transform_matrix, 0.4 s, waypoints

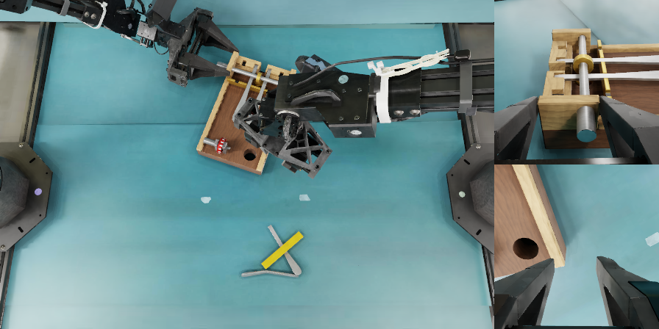R 64 -49 79, 0 1 -100, -58 -82 -1, 27. L 265 40 52, -32 -94 -14, -95 32 0, 45. Camera -134 -1 685, 28 1 -96, 1 -100 0
right matrix: 0.816 -0.578 0.001 0.064 -0.578 -0.816 0.009 -0.049 -0.004 -0.008 -1.000 0.079; gripper: 0.027
left matrix: -0.041 -0.946 -0.320 0.265 -0.130 0.323 -0.937 0.040 0.991 0.003 -0.136 0.052; gripper: 0.045

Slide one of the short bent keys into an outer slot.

right matrix: 0.767 -0.642 -0.007 -0.004 -0.642 -0.767 -0.001 -0.064 -0.005 0.005 -1.000 0.076
left matrix: -0.045 -0.949 -0.313 0.265 -0.128 0.316 -0.940 0.040 0.991 -0.002 -0.135 0.052; gripper: 0.000
